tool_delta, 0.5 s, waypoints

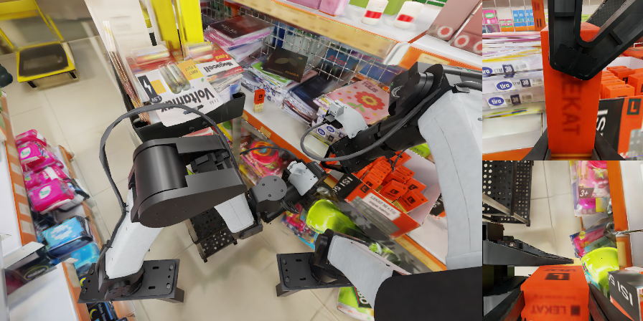R 224 349 288, -25 90 36, 83 2 55, 39. L 222 416 294, 84 -9 54, 54 3 -84, 21. Camera 546, 3 78 62, 100 -3 0

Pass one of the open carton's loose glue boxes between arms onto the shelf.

R498500501500511500522 L500499499501500498495
